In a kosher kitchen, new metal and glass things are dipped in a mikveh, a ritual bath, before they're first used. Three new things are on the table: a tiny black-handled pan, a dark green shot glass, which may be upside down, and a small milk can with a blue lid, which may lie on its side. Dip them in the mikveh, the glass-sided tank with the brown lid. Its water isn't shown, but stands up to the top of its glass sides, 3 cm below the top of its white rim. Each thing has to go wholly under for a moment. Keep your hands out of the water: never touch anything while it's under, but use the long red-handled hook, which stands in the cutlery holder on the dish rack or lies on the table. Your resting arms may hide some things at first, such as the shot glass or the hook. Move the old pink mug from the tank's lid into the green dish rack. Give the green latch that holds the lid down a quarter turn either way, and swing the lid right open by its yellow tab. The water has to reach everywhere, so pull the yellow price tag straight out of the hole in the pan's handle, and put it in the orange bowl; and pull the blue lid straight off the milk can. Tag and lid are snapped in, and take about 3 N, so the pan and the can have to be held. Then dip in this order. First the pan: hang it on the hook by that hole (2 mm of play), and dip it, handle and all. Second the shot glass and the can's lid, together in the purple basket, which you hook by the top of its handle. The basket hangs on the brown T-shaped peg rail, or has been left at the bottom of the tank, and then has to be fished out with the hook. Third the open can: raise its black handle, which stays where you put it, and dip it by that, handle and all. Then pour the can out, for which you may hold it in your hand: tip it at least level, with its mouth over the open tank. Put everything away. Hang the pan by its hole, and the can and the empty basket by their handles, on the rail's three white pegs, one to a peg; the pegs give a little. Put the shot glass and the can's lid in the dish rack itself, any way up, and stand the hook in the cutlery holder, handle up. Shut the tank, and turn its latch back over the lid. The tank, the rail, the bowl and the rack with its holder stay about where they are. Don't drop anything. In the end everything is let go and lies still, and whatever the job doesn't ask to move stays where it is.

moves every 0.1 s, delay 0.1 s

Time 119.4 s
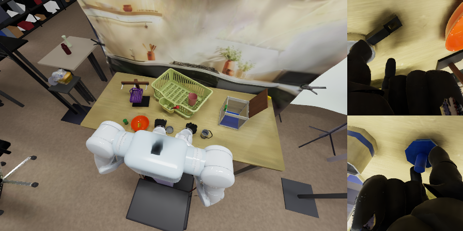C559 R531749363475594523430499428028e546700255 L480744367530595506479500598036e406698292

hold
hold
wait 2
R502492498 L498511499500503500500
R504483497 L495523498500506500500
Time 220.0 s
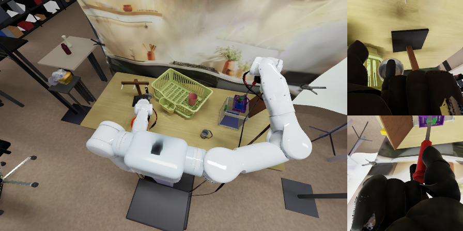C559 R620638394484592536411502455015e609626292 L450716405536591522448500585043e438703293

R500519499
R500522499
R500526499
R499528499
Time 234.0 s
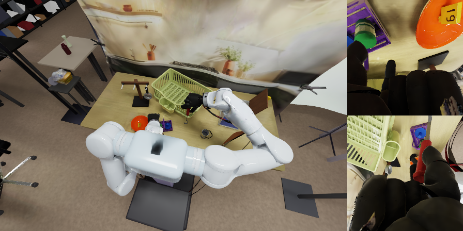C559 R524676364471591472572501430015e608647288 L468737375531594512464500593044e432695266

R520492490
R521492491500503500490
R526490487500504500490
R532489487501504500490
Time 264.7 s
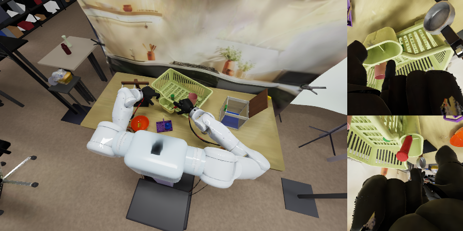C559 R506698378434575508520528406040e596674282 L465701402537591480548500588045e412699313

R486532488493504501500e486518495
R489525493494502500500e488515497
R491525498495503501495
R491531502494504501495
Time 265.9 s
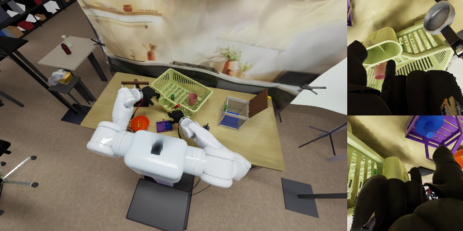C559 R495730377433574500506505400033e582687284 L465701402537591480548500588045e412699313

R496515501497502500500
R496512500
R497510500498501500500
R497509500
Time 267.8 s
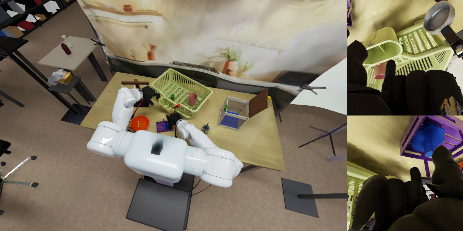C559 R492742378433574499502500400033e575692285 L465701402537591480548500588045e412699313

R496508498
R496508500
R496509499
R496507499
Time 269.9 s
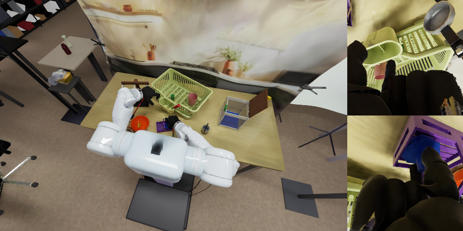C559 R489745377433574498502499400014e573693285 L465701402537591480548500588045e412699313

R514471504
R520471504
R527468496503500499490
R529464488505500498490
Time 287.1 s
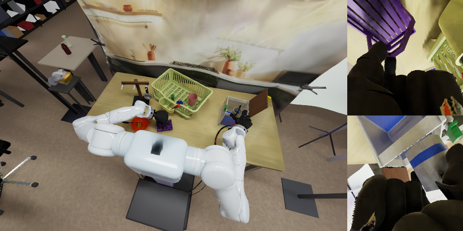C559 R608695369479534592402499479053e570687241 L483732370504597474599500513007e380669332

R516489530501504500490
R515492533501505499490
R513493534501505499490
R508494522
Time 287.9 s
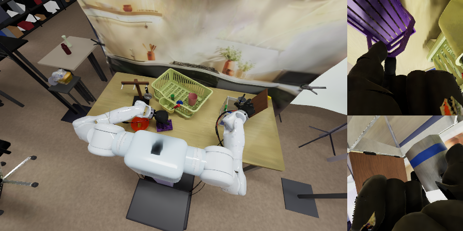C559 R619692388492540591401505489053e576692265 L483732370504597474599500513007e380669332

R506497505493500490490
R505498502491500487490e509495507
R504498500489500486490e506496506
R502499499489500487490
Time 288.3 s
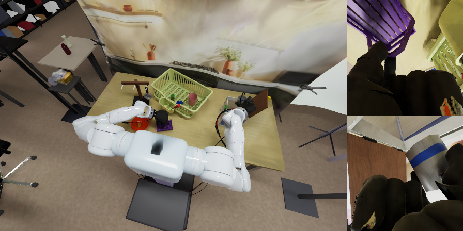C559 R621692389501553585403521488053e582688268 L483732370504597474599500513007e380669332

R503497498489500485490
R502497498489499485490
R502498499489499485490e506495505
R502497499488500485490e500500507
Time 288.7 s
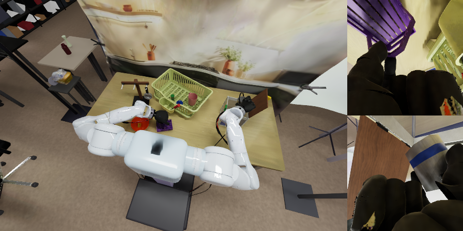C559 R622692388512564576409538483053e587684270 L483732370504597474599500513007e380669332

R500499500488500487490
R501496501489499486490
R501496500489499485490e500500505
R501497500489499485490e493507505
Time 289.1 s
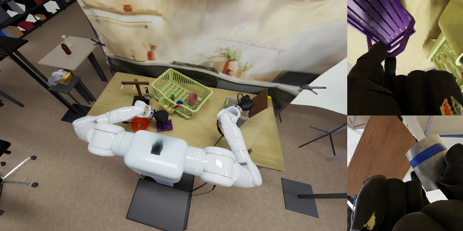C559 R623691388527572564419553475053e589682272 L483732370504597474599500513007e380669332

R500499499489500487490
R501497499489500486490
R500496501489500485490e498502506
R500497501488500486490e496503506
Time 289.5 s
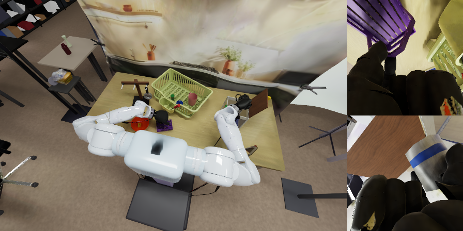C559 R624690387544574551432564465053e589683274 L483732370504597474599500513007e380669332

R499499501488500487490
R500496501489500486490
R499497501489499485490
R499497502489499485490
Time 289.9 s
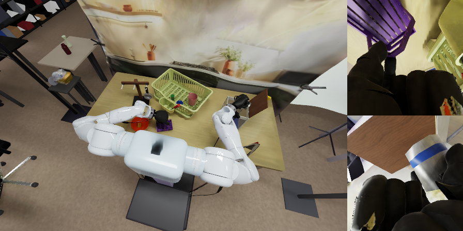C559 R624690387559571538446570453053e588683277 L483732370504597474599500513007e380669332

R499497502488500486490
R499496502488500486490
R498496502489500485490
R498497502489500485490
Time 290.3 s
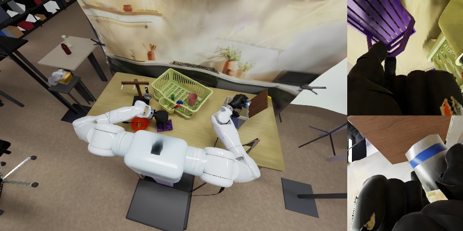C559 R623689388576561524463570439053e589682279 L483732370504597474599500513007e380669332

R499498502488500486490
R500498501493500492490
hold
R501497500
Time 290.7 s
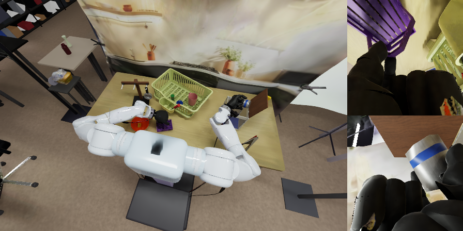C559 R622689388582554518471567432053e590681280 L483732370504597474599500513007e380669332

R501497500
R500498500
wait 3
R501500499506500506490 L497486500500498500496
R501501499511500512490 L494473501500497500496
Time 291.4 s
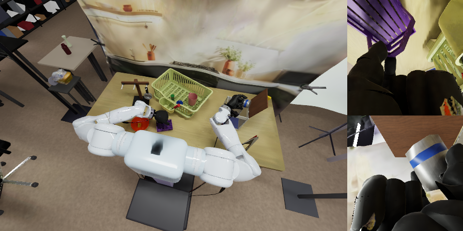C559 R623688388582554519470568433053e590681280 L483731370504596474599500514007e379668331

R501502499511500514490 L484471505501492500496
R500502499510499513490 L475476507501487501496
R500501499508499509490 L476483504500489501496
R500501499507500509490 L476483503500490500496
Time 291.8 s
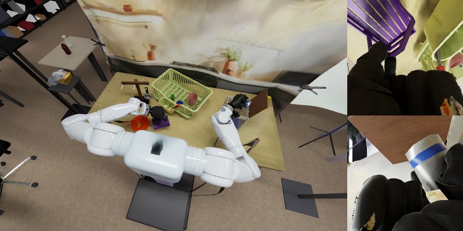C559 R623689388571564528458571443053e589682278 L476720372507597475596500527007e372659328

R500502499508500511490 L473482505500487501496
R500501500508500510490 L474484505500488501496
R500502500508500510490 L475483504500488501496
R500502500509500511490 L472481505500487501496
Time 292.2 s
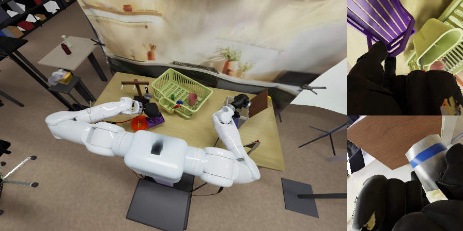C559 R624689387561570536448570451053e589682277 L466712375512596476590500544007e366644324

R500501499508500509490 L474483504501489501496
R500501499508500509490 L474485505500488501496
R499502500509500511490 L472485506499486501496
R499501500508500510490 L474488506500488501496
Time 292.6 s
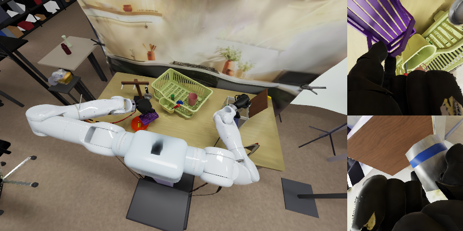C559 R624690387551574545438567460053e588684276 L455705378517596479579500561007e364624319

R499501500508500510490e489510495 L474488508500488501496
R499502500510500511490e485513495 L471488510500486501496
R499503499508500510490 L475490510500488501496e507471491
R500502499508500510490 L475492511500488501496e507476492
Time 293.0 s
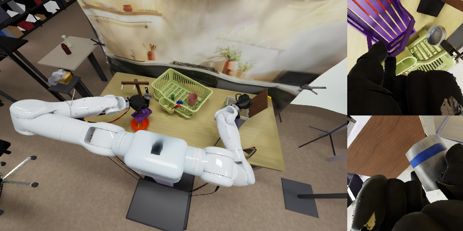C559 R623690388539574554428562467053e584687274 L444699382520596483566500575007e365610314

R499501501510500512490 L471493515500486501496
R499501500508501509490e482513499 L476495512500488501496
R498501499507500508490e480514498 L476496515500488501496
R497503498507500511490 L472496518500486500496
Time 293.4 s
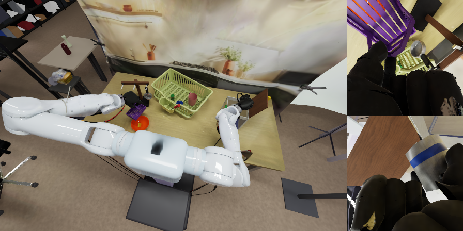C559 R623691388529572563420554474053e580690273 L435696387522596486551501586007e367603312

R499501497506500508490 L474497517501488501496
R495500496506499507490 L475498516500488501496
R492502493505498509490e484509491 L472499519500485500496
R493501493504498507490e483509493 L474499518500487501496
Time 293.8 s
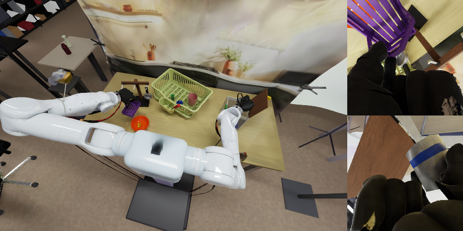C559 R621691387519570569414546477053e576692270 L425695394525596490534501594007e367603310

R486500486502497505490 L477499516500488501496
R476500479500494505490 L476497519501487500496
R474501477499493504490 L476497519501488500496
R475502477498493503490 L480498518500490500496
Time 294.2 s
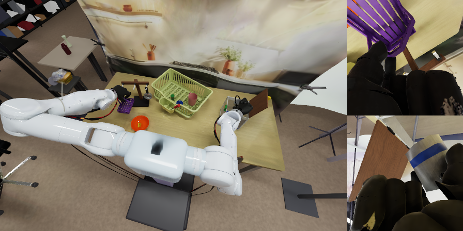C559 R614691381509569571413540472053e571694263 L414695401525597495516501599007e367604310

R472504478498493503490 L484498519500492500496
R471505478498493503490 L485498521501492501496
R481504485498495502490 L490499514500495501496
R480507487499496502490 L497500515
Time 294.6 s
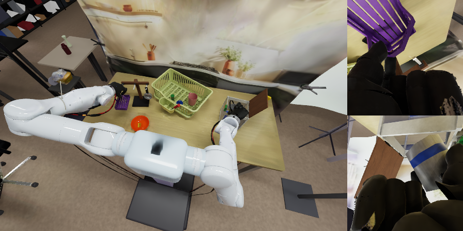C559 R603692372499572570414535462053e568692250 L408694409525597498503501600007e365609313

R473511487500494504490 L499500521
R469514486500493506490 L499500524501499500496
R470516487501494506490 L499500515
R470518489502495507490 L499500504
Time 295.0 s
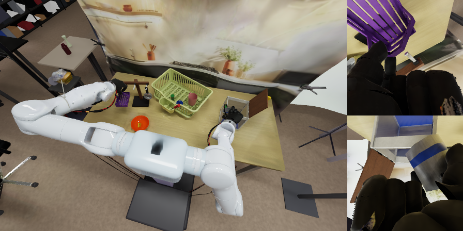C559 R592696367489570570416531455053e564690242 L408694417525597499503501600007e364614316

R469521490502495508490
R469521492502495507490
R469522492502495508490
R468523493502495508490
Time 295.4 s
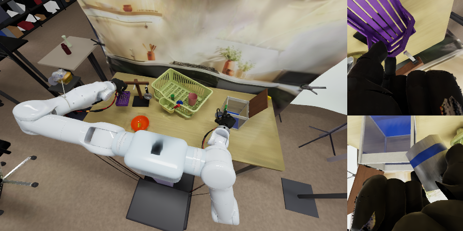C559 R580704364476566572417524450053e557689235 L408694417525597499503501600007e364615316

R480517494501497505490
R479518494501497506490
R473520494502496507490
R468525492501495508490
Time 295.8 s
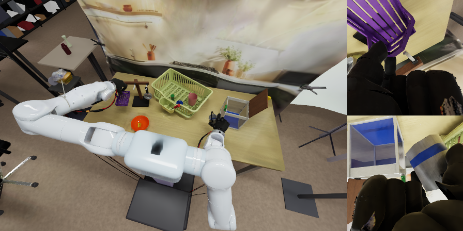C559 R571709362469562572418520447053e552687231 L408694417525597499503501600007e364615316

R479517494500497506490
R480517494501497506490
R474518495503496507490
R469525492501495508490
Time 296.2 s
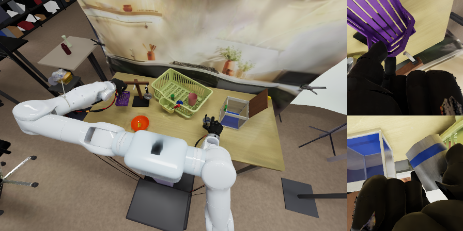C559 R560717360458555572420514442053e548685228 L407694417525597499503501600007e364615316

R479517494501497506490
R479517494501497506490
R473519494502496507490
R469524492501496508490
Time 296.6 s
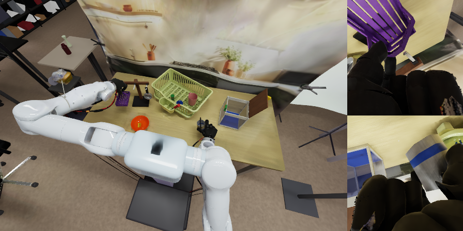C559 R552722359450550571422510438053e545684226 L407694417525597499503501600007e364615316

R479517494501497505490
R479516495501497505490
R473519494502496507490
R468523493502495509490
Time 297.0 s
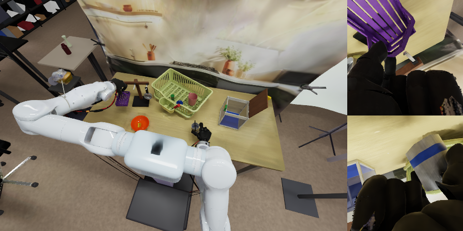C559 R542729357443544569425506434053e543684225 L407694417525597499503501600007e364615316

R479517494501497506490
R482518495501498505490
R479520496502497506490
R478522495501497506490
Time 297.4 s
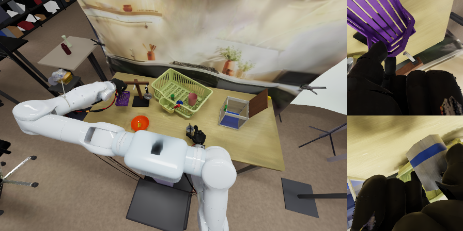C559 R533736355436537567428502430053e541685226 L407694417525597499503501600007e364615316

R488513497500498503490
R494513499
R497514500
R497515499
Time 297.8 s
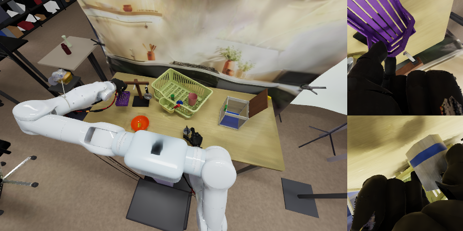C559 R529743354433534566430500428053e540686228 L407694417525597499503501600007e364615316

R497512499
R498510500
R498509500
R499508500
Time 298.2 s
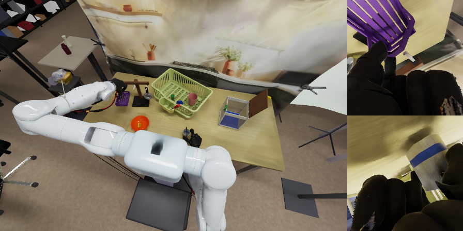C559 R528748354433534566430500429053e540688230 L407694417525597499503501600007e364615316

R498508500
R499508500
R498505500
R498502500500500501525
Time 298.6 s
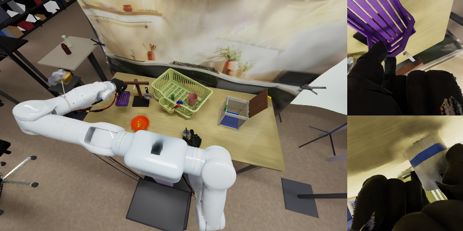C559 R528750354433534566430500428053e540688231 L407694417525597499503501600007e364615316

R498501500500500501525
R499501499500500501519
hold
hold
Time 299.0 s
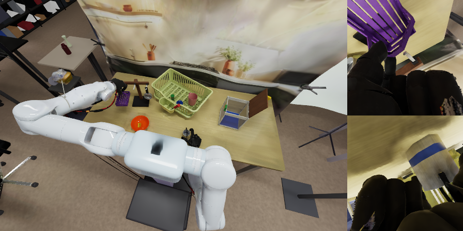C559 R528750354432534565430500428072e540688231 L407694417525597499503501600007e364615317

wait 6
R508500492 L501500509
R517499484 L501499518500500499496
R524493480 L502498523
R524485480 L501499523
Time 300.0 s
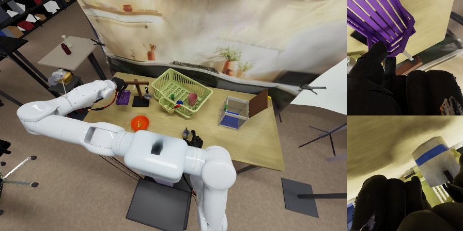C559 R532750349432533565430499428072e542686228 L407694421525597498503501600007e364620318

R524478492 L502500519
R525475503500499498500 L502500516
R524474508501499497500 L502500513
R524475510500500497495 L502500509
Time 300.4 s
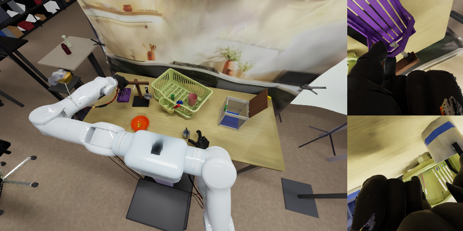C559 R541742347432534565431499428072e547682223 L408695428525597498503502600007e364631322

R523475513499499497495 L501502504
R524473515500499497500 L501504502
R518480512 L501503501
R518480512500499497500 L501505500
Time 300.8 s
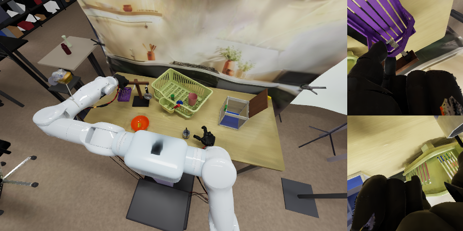C559 R550733351432537564431500427070e552681223 L408696430526597499503501600007e364635323

R521477513499499497500 L500506500
R526471516501499497500 L500508500
R517480511 L500506500
R518480512501499497494 L501503500500500500519
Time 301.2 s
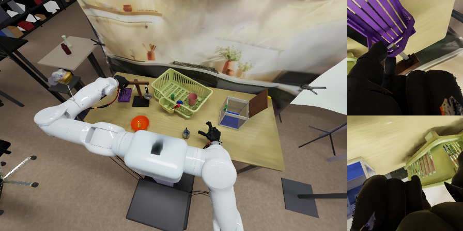C559 R558725356432539563432501426070e557681225 L408699430526597499503501600007e364636323

R521477513499499497494 L501501500500500500519
R526471516500499496500 L501500500500500500511
R517480512
R517480512
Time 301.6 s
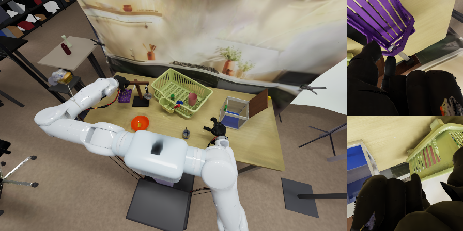C559 R565717360433542561434502425064e562681228 L408699430526597499503501600019e364636323

R520477513500499498500
R525471516500499496500
R518480511
R518479511501500498494
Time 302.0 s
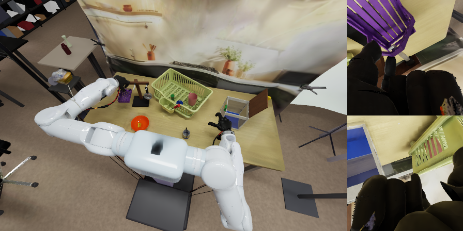C559 R574708366433544560435504424064e569682233 L408699430526597499503501600019e364636323

R521477513500499498494
R526472516500499496500
R518481511
R518481511
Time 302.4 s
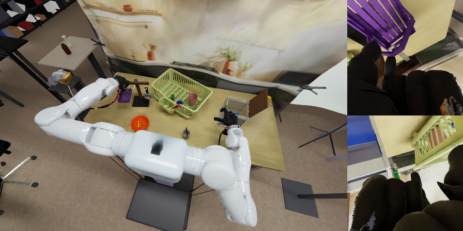C559 R580700370433546559436505423058e574682237 L408699430526597499503501600019e364636323

R522479512499499498500
R527472515500499496500
R518480511
R517481511500500498493
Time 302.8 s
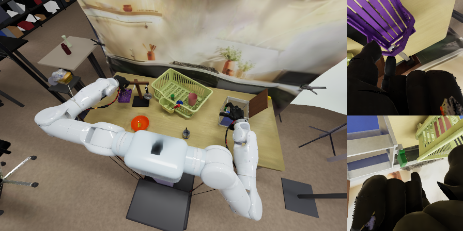C559 R588692375433548557437505422058e581681243 L408699430526597499503501600019e364636323

R521479512499499498493
R526472515500499497500
R518480510
R518480510500500497500
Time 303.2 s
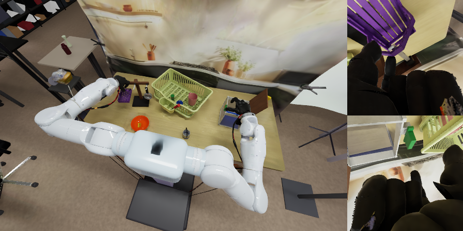C559 R596684380434550556438506422050e588678251 L408699430526597499503501600019e364636323

R521478513
R525473515500499497500
R517482510
R517482510500500498494
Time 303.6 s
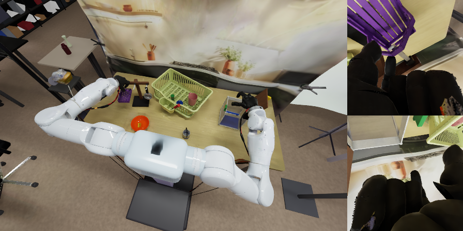C559 R603676384435552555439507421050e594674256 L408699430526597499503501600019e364636323

R519479513499499498494
R524473515
R517481510500500498500
R517482510500499498500e512483512
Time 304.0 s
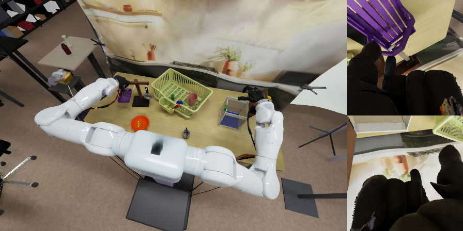C559 R612667389435554554440508420044e600668264 L408699430526597499503501600019e364636323

R520478512499499498500e514479516
R526473514499500497500
R516481510
R517482510500500498494
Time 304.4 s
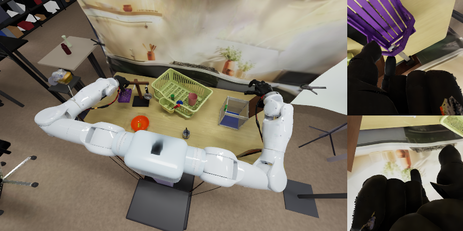C559 R619659394436556553441509419044e604662271 L408699430526597499503501600019e364636323

R520479512499499498494
R525472514500499497500
R517479510
R519482509500500498500
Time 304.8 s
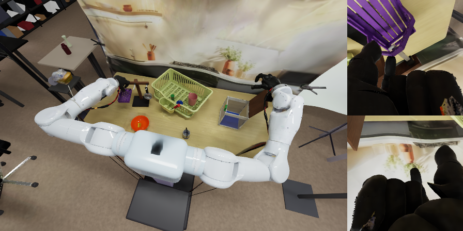C559 R627651398437558551443510418038e606657279 L408699430526597499503501600019e364636323

R524482511499499498500
R524478511500500498500
R526484506500500498495
R529492501499499498495
